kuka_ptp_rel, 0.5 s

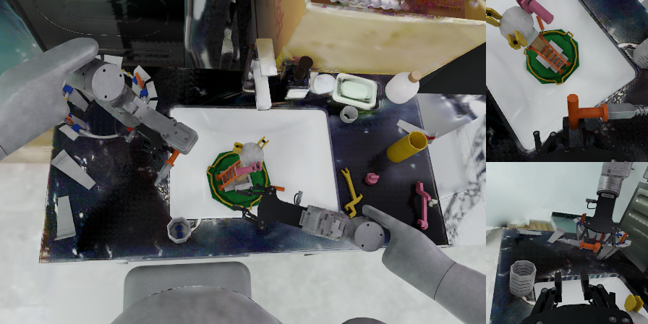R joints 48 87 -94 -119 40 -41 17, 288 -102 152, 29 95 -8, 92 -26 30, 25. L joints -93 35 102 -84 -33 5 -67, 421 42 113, -13 -46 -88, -84 52 -14, 11. Camera 138 10 881, 30 -15 -94, -5 -99 15

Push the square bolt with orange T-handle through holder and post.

R: PTP_REL {A1 14.99, A2 -10.91, A3 10.34, A4 7.79, A5 3.22, A6 11.10, A7 31.15}
R: GRIP(23.9)
L: PTP_REL {A1 5.14, A2 7.20, A3 -4.19, A4 -3.45, A5 -20.79, A6 12.35, A7 7.01}
L: GRIP(0.0)
